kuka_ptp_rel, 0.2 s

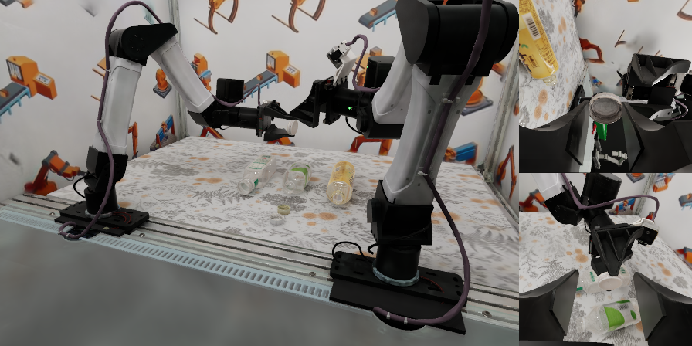R joints 18 73 25 60 -54 1, 273 -75 233, 30 95 11, 93 -32 17, 67. L joints -28 108 52 49 55 -79, 310 -36 179, 13 -99 -5, -4 -6 100, 39. Camera -505 -263 358, 88 34 -34, 36 -93 0

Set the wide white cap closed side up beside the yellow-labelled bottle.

R: PTP_REL {A1 -0.14, A2 -0.03, A3 0.05, A4 -0.05, A5 -0.14, A6 0.05}
R: GRIP(65.9)
L: PTP_REL {A1 -1.17, A2 1.67, A3 1.14, A4 2.71, A5 -0.20, A6 -1.88}
L: GRIP(33.3)
